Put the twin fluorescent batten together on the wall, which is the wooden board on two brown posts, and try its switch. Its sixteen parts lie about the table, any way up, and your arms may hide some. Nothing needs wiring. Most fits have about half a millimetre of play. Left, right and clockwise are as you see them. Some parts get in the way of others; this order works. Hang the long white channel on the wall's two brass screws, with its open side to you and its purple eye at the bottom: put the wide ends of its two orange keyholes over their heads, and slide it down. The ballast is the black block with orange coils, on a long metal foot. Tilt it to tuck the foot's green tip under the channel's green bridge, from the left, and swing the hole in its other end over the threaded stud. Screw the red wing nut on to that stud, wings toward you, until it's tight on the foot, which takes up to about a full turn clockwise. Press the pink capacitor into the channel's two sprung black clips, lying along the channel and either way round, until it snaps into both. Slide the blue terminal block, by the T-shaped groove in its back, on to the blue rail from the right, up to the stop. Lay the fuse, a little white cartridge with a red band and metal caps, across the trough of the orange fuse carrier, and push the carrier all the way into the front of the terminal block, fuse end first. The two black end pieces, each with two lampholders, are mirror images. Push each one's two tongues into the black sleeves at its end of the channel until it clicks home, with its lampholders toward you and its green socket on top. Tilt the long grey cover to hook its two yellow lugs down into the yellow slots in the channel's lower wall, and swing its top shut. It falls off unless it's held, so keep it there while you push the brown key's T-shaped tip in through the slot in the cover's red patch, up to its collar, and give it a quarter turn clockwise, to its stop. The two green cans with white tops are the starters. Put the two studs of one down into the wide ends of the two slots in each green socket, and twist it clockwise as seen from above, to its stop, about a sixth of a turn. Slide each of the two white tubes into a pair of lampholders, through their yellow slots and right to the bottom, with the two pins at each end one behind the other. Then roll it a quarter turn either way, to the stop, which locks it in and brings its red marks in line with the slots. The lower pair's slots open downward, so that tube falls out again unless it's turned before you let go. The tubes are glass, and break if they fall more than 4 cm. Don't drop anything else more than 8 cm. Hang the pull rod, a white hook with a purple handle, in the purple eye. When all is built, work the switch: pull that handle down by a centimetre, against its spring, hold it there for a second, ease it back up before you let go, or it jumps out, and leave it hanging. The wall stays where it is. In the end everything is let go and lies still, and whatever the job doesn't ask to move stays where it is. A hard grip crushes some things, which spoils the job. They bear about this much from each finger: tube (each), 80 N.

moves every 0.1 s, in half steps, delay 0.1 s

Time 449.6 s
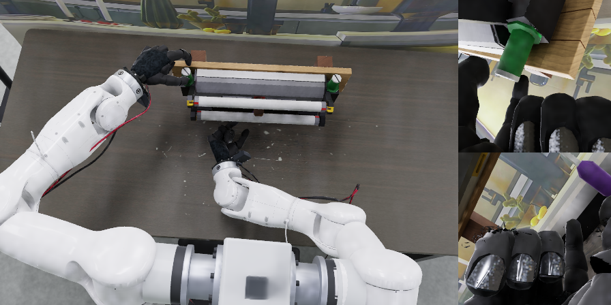C570 R515797381569525567570500428026e574749294 L478736392587549492511497599035e395700291

L500504500
L502504500
L502504500
hold
hold
L500502500500500500465
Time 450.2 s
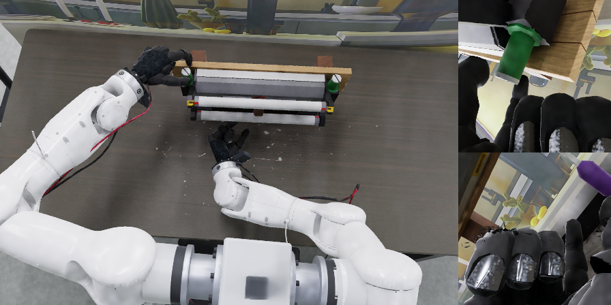C570 R515797381569525567570500428026e574749294 L478736392587549492511497599035e396700291

L500502500500500500465
L500502500500500500485
L500502500500500500485
L500502500500500500485
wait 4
L500502500500514502490
L500502498500528502490
L498502500500532502490
